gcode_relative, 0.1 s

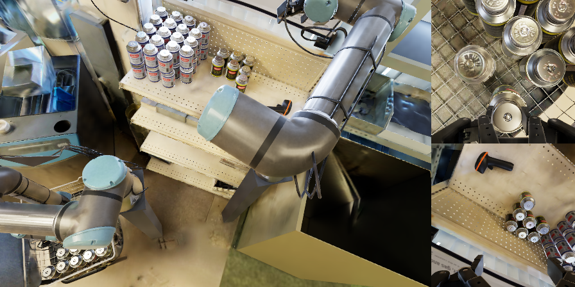R 378 -372 425, 49 0 -87, 2 100 1, 88. L 13 796 -570, 0 0 -100, -86 50 0, 44. Camera -298 107 876, 45 -20 -87, -22 -97 11

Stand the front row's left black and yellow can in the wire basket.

T2 G91 G1 X0.0 Y0.0 Z0.0 A0.0 B0.0 C0.0 S20.4
